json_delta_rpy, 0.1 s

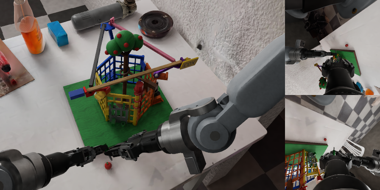R 369 92 140, 37 63 -68, -49 75 44, 12. L 378 113 157, 27 -77 -58, 37 63 -68, 29. Camera 66 184 845, 51 -28 -81, -38 -92 8

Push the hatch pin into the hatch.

{"right": {"grip": 0.00}, "left": {"position": {"x": 0.6, "y": -2.0, "z": -1.2}, "grip": 0.28}}
